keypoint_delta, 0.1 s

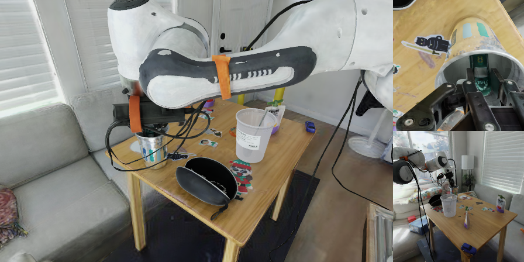R -125 336 529, -4 95 32, -98 1 -17, 26. Camera 441, 1 53 85, 100 -1 0

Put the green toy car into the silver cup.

R505501500481501497513500503
